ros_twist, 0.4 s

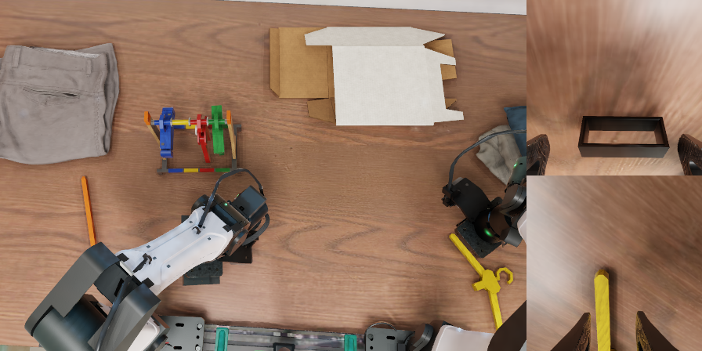R 221 -347 53, 1 -1 -100, 62 -78 2, 28. L 154 186 34, -4 37 -93, -99 -12 -1, 79. Camera 48 39 921, 29 2 -96, 6 -100 0

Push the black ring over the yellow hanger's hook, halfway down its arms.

right_twist: {linear: {x: 0.001, y: 0.001, z: -0.030}, angular: {x: -0.01, y: 0.00, z: 0.00}}
right_gripper: {position: 0.028}
left_twist: {linear: {x: -0.002, y: 0.004, z: -0.022}, angular: {x: 0.00, y: 0.00, z: -0.01}}
left_gripper: {position: 0.080}
